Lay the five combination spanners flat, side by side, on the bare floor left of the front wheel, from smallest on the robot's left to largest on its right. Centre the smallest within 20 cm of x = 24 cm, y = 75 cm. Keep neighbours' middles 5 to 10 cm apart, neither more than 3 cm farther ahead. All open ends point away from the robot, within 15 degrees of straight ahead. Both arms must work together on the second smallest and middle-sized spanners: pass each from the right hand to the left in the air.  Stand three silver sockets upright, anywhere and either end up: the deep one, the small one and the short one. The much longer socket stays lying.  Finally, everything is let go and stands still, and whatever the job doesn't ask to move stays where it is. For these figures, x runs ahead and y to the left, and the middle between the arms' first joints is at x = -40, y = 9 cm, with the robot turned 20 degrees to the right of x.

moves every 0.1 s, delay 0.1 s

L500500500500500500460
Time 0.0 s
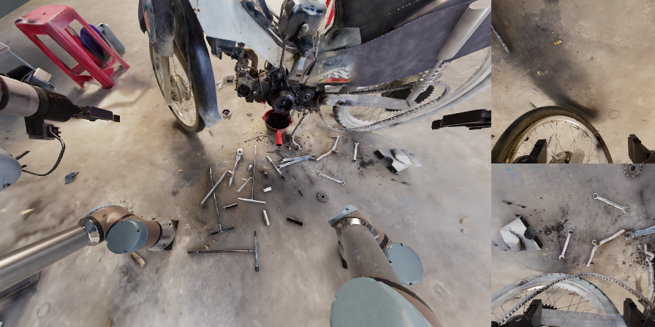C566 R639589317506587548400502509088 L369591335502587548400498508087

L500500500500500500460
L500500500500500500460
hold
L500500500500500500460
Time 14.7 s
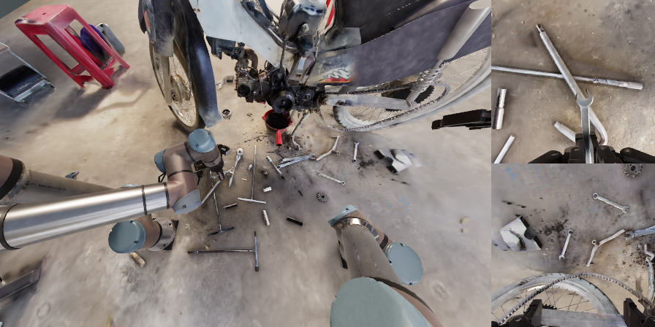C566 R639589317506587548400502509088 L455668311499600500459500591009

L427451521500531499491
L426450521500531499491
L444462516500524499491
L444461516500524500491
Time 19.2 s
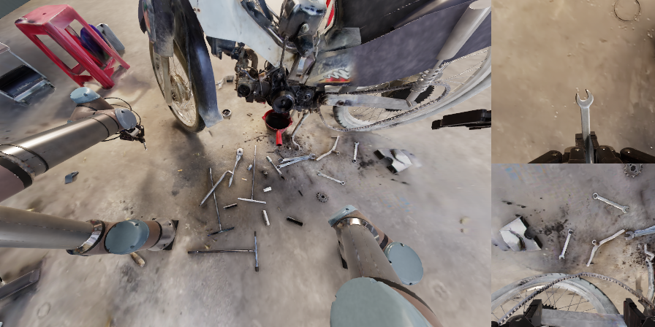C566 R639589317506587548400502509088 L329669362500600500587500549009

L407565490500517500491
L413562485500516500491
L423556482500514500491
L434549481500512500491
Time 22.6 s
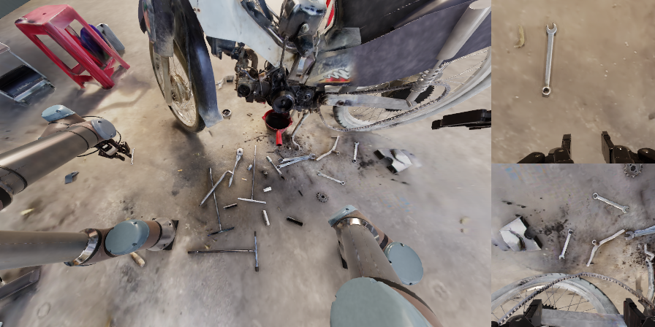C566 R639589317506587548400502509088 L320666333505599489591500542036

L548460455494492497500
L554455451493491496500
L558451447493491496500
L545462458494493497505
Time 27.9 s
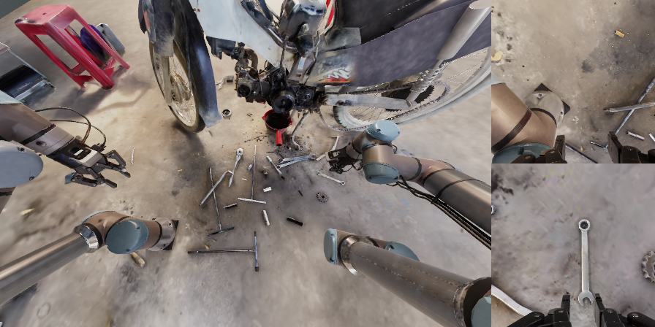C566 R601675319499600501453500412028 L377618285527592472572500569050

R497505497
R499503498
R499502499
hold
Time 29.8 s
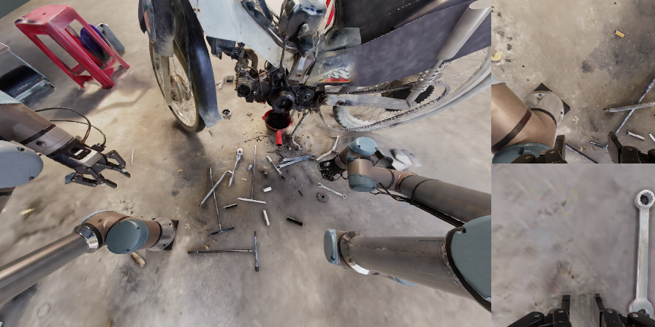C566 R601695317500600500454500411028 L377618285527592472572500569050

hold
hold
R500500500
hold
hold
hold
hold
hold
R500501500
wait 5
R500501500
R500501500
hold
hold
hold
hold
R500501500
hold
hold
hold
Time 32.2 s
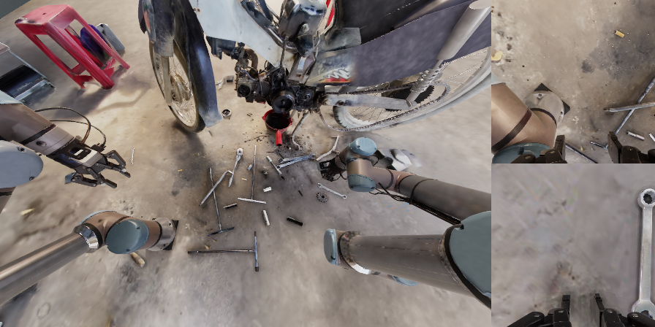C566 R601696317500600500454500411028 L377618285527592472572500569050

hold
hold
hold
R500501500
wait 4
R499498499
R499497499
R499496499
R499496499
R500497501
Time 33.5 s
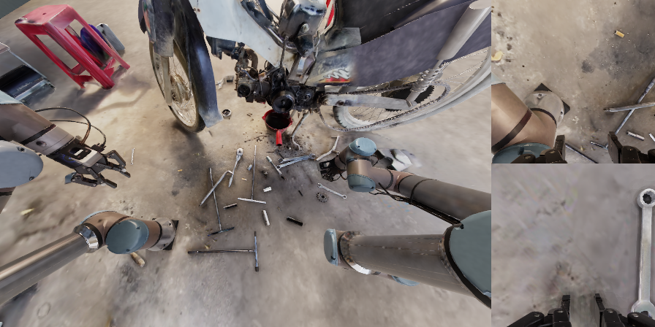C566 R601696316500600499454499411029 L377618285527592472572500569050

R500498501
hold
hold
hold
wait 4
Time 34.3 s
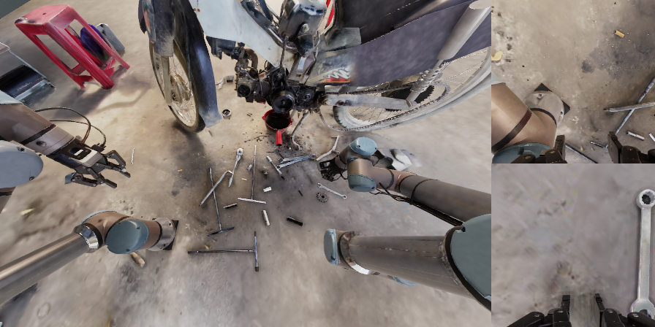C566 R601695317500600500454500411029 L377618285527592472572500569050

R499487496
R498474492
R492463473500502500500
R487455456500503500500
R488463457500503500495
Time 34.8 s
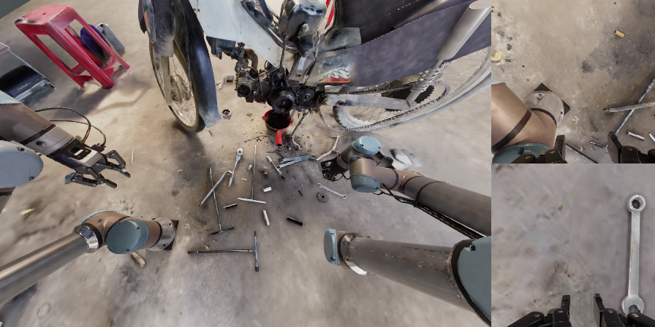C566 R600690314500600500454500411029 L377618285527592472572500569050

R490474462500503500495
R493484473500502500495
R495491481
R496494487
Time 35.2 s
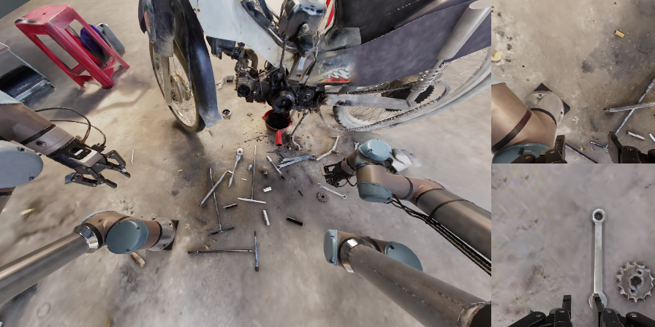C566 R598682305500600500452500412023 L377618285527592472572500569050

R497496490
R498497492
R498498493
R498498493
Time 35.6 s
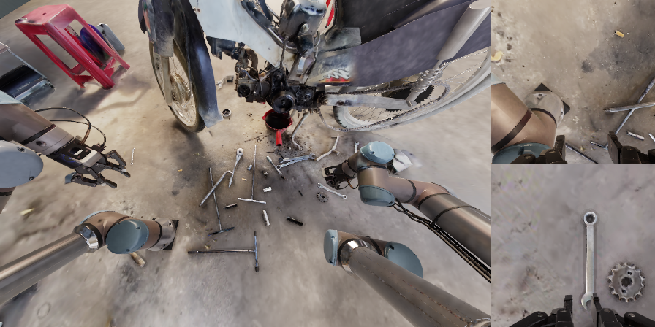C566 R597681303500600500451500413023 L377618285527592472572500569050

R498498494
R498499494
R499499495
R499499495
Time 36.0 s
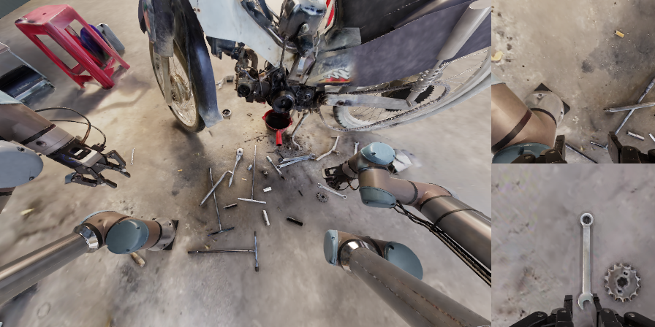C566 R597680302500600500451500413023 L377618285527592472572500569050

R499499495
R499499495
R499499495
R499499495500501500500
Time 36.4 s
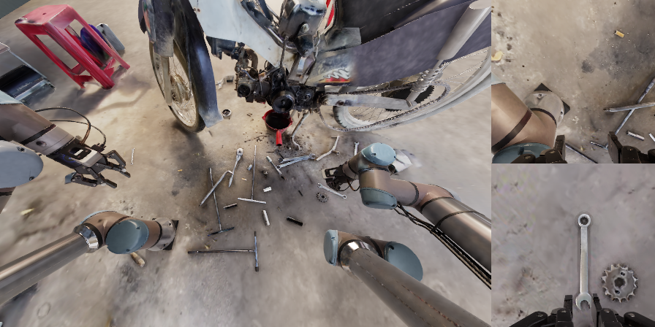C566 R597680301500600500451500413023 L377618285527592472572500569050

R499499495
R499499495
R499499495
R499500496
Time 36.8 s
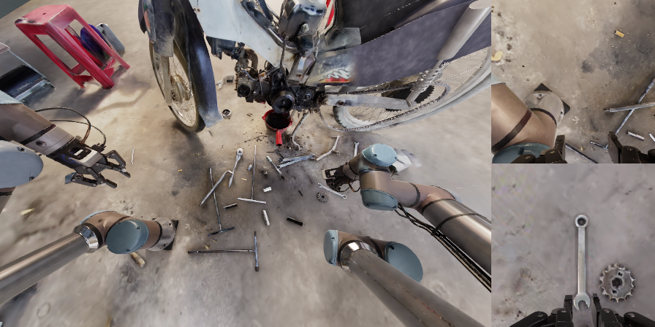C566 R597679300500600500451500413023 L377618285527592472572500569050

R499500497
R499501498
hold
hold
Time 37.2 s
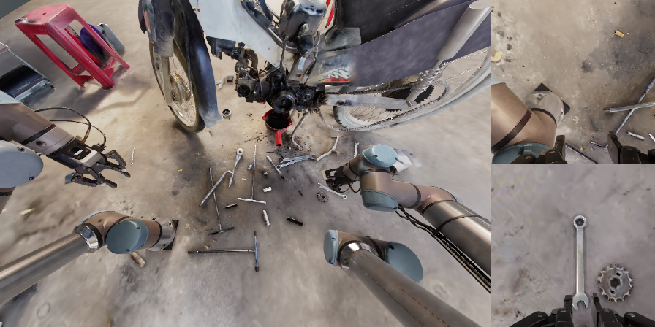C566 R596679299500600500451500413023 L377618285527592472572500569050

R501511500
R504534500
R507554498500499500500
R507559496
R506547496
R504531496
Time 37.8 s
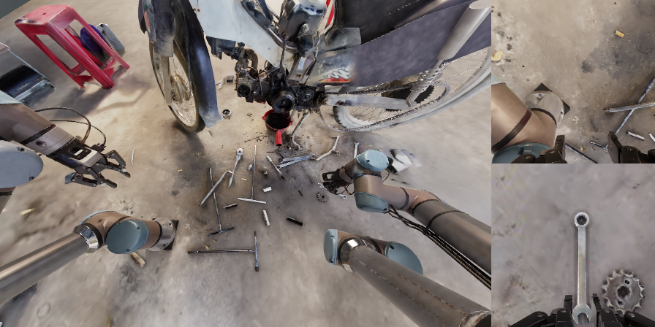C566 R598691299500600500451500413023 L377618285527592472572500569050

R502517497
R501508499
R501504499
hold
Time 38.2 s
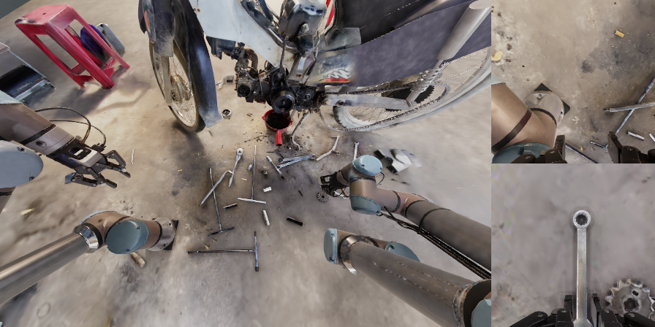C566 R598695298500600500451500413023 L377618285527592472572500569050

hold
hold
hold
hold
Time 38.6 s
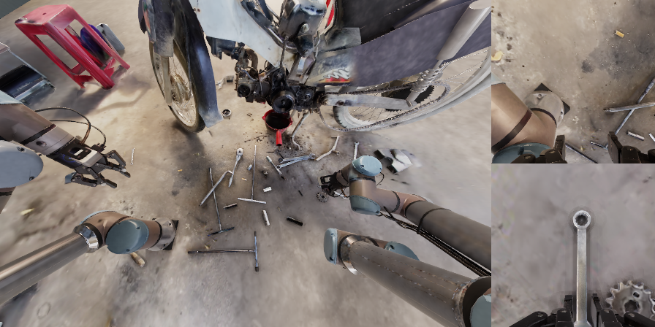C566 R598695298500600500451500413023 L377618285527592472572500569050

R500499500500499500477
R500499500500499500477
R499499500500499500477
hold
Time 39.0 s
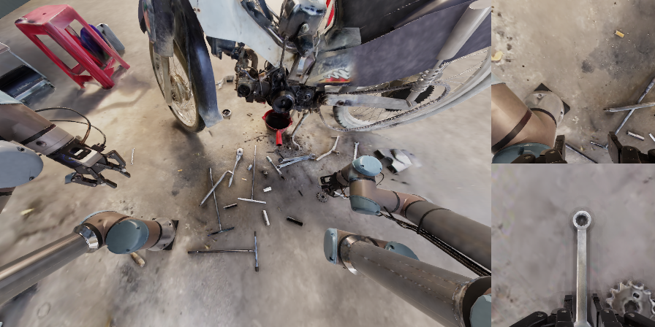C566 R598695298500600500452500412019 L377618285527592472572500569050

R500499501500500500485
R500499501500500500489
R497485500500499500489
R495471498500498500489
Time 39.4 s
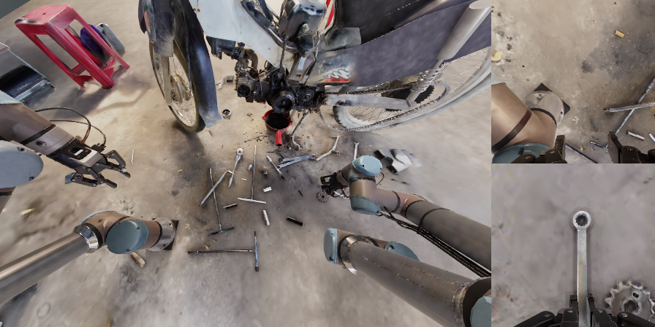C566 R598695298500600500452500412012 L377618285527592472572500569050

R478457489500491500490
R463448481500484500490
R454450476500480500490
R451454473500478500490
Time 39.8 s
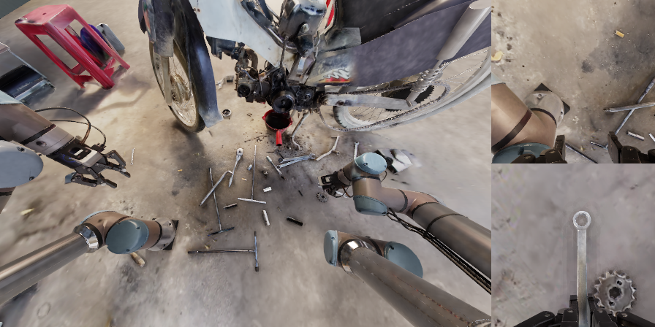C566 R594686296500600500458500409012 L377618285527592472572500569050

R463468479500483500490
R475479485500489500490
R486489491500494500490
R493495496
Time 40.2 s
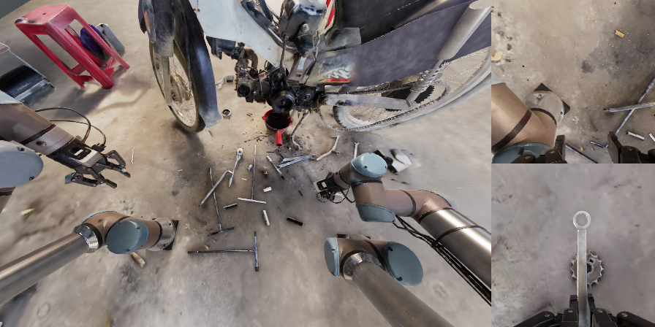C566 R585677291500600500472500404012 L377618285527592472572500569050

R497498498
hold
hold
hold
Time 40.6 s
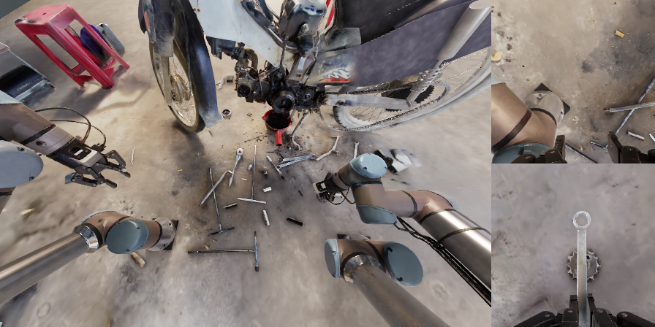C566 R583676290500600500474500404012 L377618285527592472572500569050

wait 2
R500500501500499500490
R498497504500496500490
R495494509500492500490
R490489514500486500490
R484485520500480500490
R479481525499474500490
R472477531499468500490
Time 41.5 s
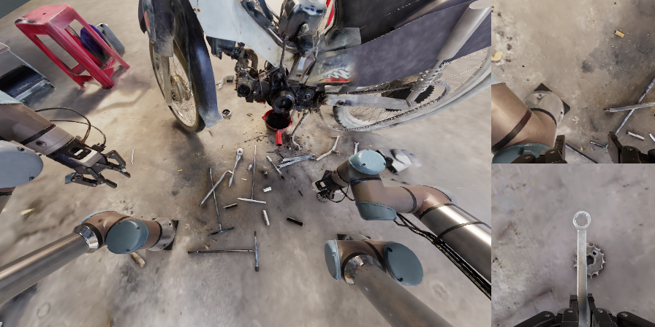C566 R581674293500600500483500401012 L377618285527592472572500569050

R466474536499462500490
R458472539500457500490
R451471542500453500490
R443471544500449500490
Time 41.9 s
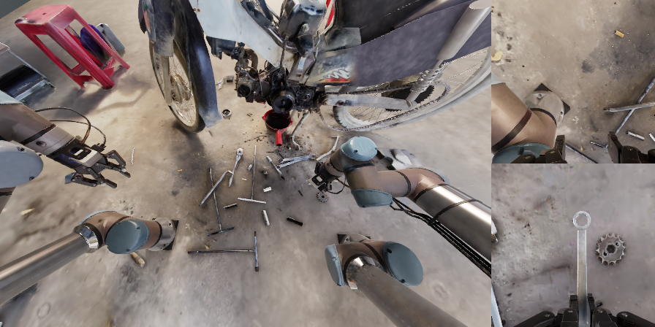C566 R572667302500600500518500402012 L377618285527592472572500569050

R435471545500445500490
R426472544500442500490
R418473543500439500490
R410475539500437500490
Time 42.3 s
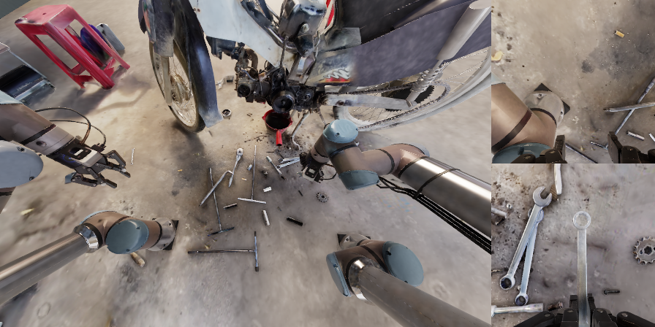C566 R559661312500600500555500416012 L377618285527592472572500569050

R403478535500436500490
R396481530499434500490
R390485523499434500490
R386488516499433500490
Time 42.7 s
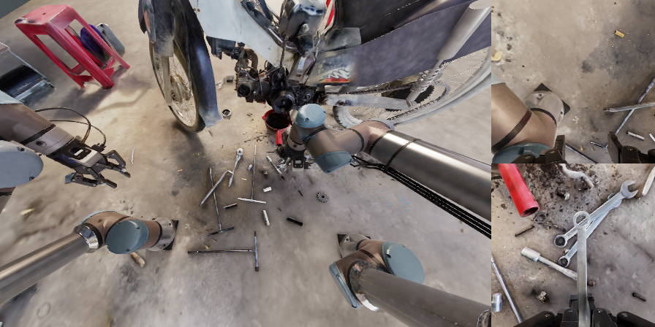C566 R536655320500600500590500456012 L377618285527592472572500569050

R383492509500434500490
R382495501500435500490
R382499493500436500490
R383502486500438500490
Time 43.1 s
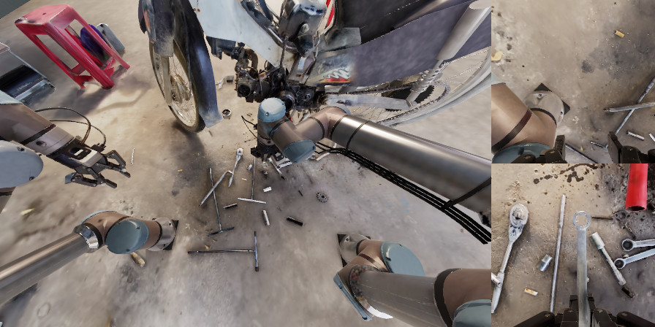C566 R505652323500600500599500516012 L377618285527592472572500569050

R387505479500440500490
R391507473500443500490
R398509468500446500490
R405510465500450500490
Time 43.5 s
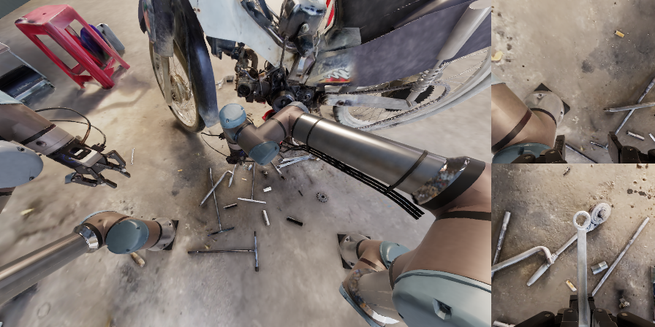C566 R481653319500600500583500556012 L377618285527592472572500569050

R414511464500454500490
R424511464500459500490
R434511466500464500490
R445510469500470500490
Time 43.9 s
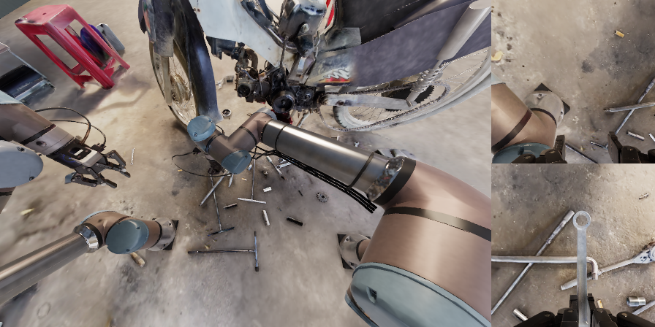C566 R460655310500600500555500584012 L377618285527592472572500569050

R457509474500476500490
R469507480500483500490
R480505487500489499490
R489503492500494499490
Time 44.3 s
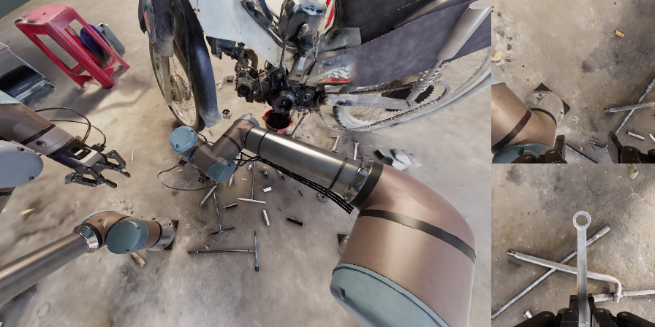C566 R449657303500600500535500594012 L377618285527592472572500569050

R494502495500497499490
R497502497
R499502498
R500502499
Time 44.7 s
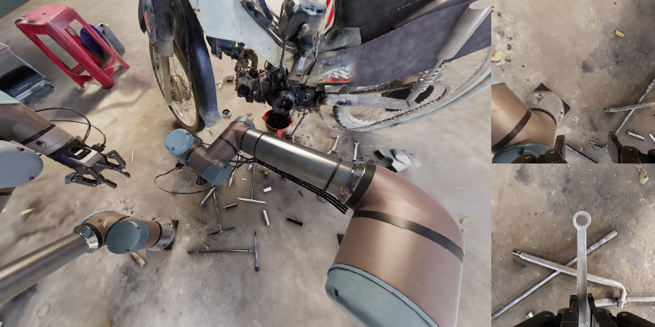C566 R447657302500600500532500595012 L377618285527592472572500569050

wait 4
L502501502
L507505507500498500500
L514511515500496499500
L523518525500493497500
L533526533500491495500
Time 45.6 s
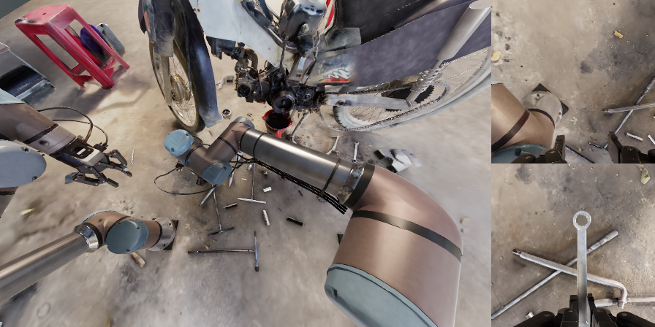C566 R447658302501600500532500595012 L379619287528592473571500571050

L542532540500489494500
L551539544499487493500
L558544546499485491500
L564547544497484490500
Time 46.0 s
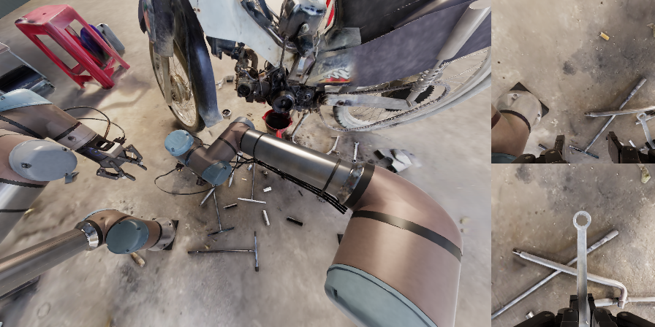C566 R447658302501600500532500595012 L389627297535591476563496577050

L567550540496484489500
L569551534495484488500
L569550527494484488500
L568548519493485488500
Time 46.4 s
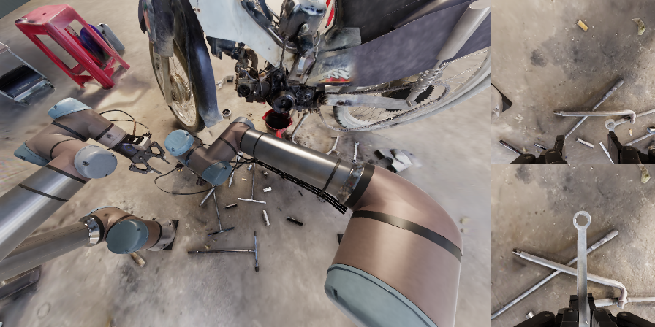C566 R447658302501600500532500595012 L403638307545587479553493584050

L565546510491486488500
L560542503490487488500
L555537496490488488500
L548532491490490489500
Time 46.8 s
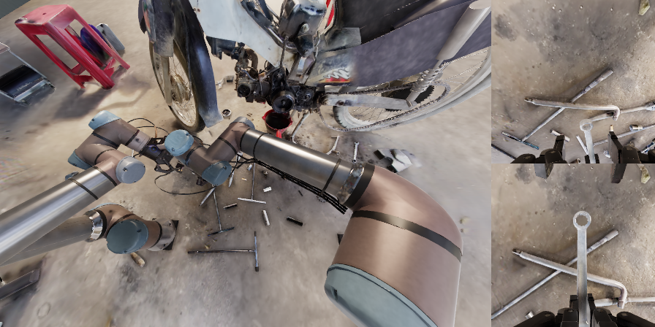C566 R447658302501600500532500595012 L419649311556581480542494591050

L541527487491491490500
L533522486491493492500
L526517487493495493500
L518512489494496495500
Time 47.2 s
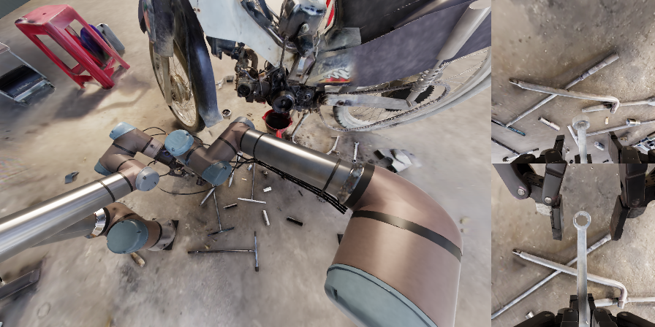C566 R447658302501600500532500595012 L429656309564574479534498594050

L511507493496498497500
L507504495498499498500
L503502497
L502501498
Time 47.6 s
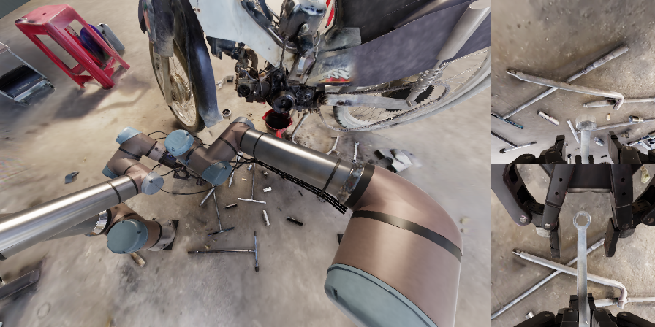C566 R447658302501600500532500595012 L433658307567571478532500595050

hold
hold
L500500500500500500460
L500500500500500500460
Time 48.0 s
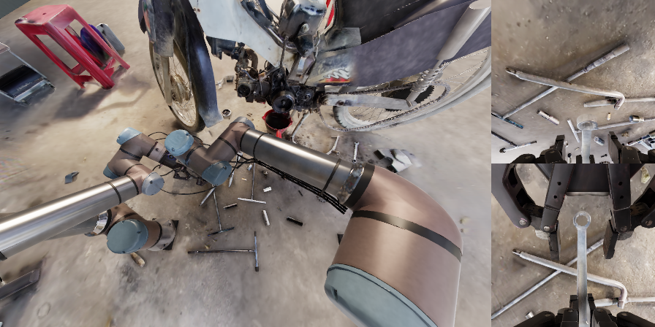C566 R447658302500600500532500595012 L433658307567571478532500595050

L500500500500500500460
hold
L500500500500500500462
L500500500500500500476
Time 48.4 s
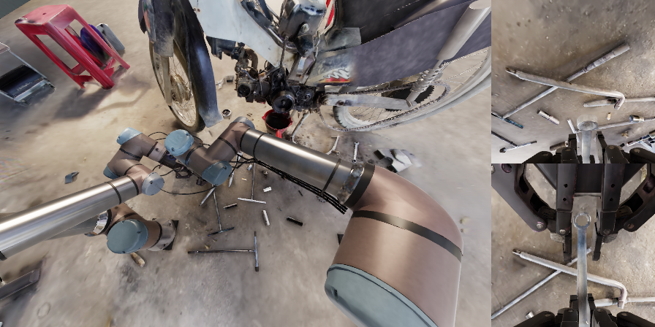C566 R447658302500600500532500595012 L433658306567571478532500595017

L500500500500500500489
L500500500500500500489
L500500500500500500490
hold
R500500500500500500521
R500499500500500500521
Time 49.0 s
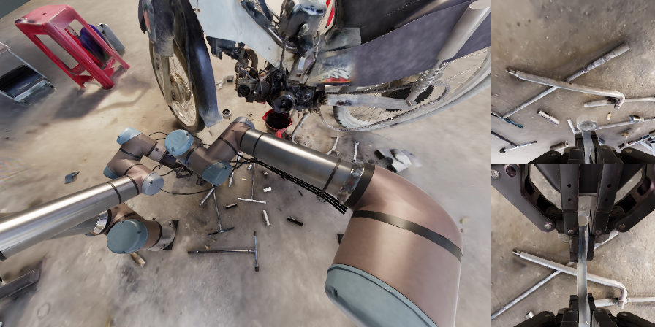C566 R447658302500600500532500595012 L433658306567571478532500595010

R500499500500500500521
R500499500500500500521
R503488499500500500518
R506477498
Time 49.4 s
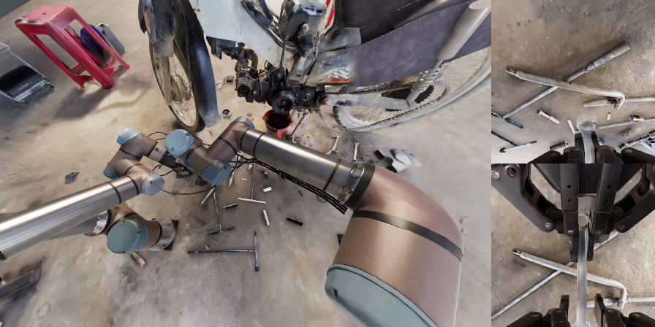C566 R447658302500600500532500595032 L433658306567571478532500595010

R507456497
R508439497
R506435498
R504436499
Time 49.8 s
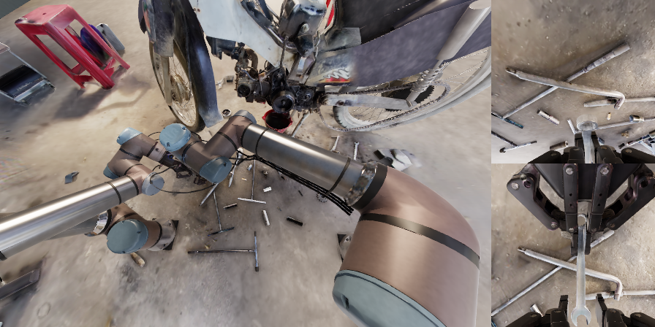C566 R448649301500600500532500595033 L433658306567571478532500595010

R503453499
R502469500
R501483500
R501492500
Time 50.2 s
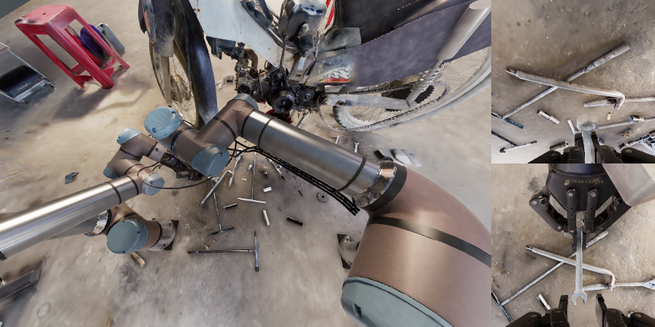C566 R449636301500600500532500595033 L433658306567571478532500595010

R501497500
hold
hold
hold
